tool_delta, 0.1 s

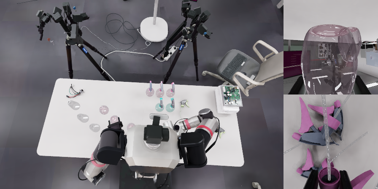R 248 1293 75, 22 97 -10, 26 -15 -96, 29. L -231 1253 200, -30 43 85, -94 0 -33, 70. Camera 1386, 0 95 32, 100 0 0

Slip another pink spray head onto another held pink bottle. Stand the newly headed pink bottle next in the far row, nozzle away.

R503501485500500500471 L487502494500500501459
